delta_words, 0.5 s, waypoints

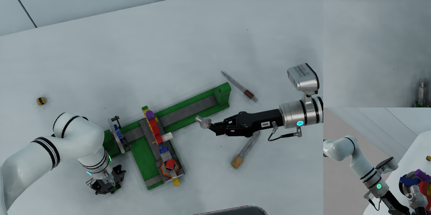R 129 875 198, -97 18 -15, 5 79 61, 13. L -123 1047 85, 12 97 -23, 78 5 62, 15. Camera 1063, 0 96 27, 100 0 0

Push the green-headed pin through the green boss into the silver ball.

R left 6 down 6 away 6 tipaway 7 ccw 2 tipright 1 close 13 L right 3 up 27 away 2 tipright 1 close 15
